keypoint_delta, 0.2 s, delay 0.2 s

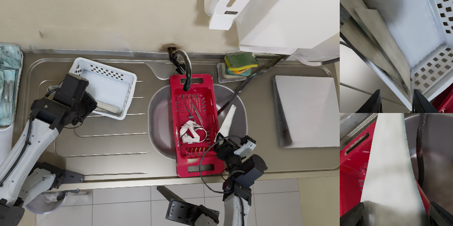R 378 877 81, -2 56 83, 84 46 -29, 61. L -130 838 182, 23 93 28, 68 -36 64, 32. Camera 979, 18 97 19, 98 -18 0

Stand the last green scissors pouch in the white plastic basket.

R445493483519481511502483512 L505482495529489494511499509
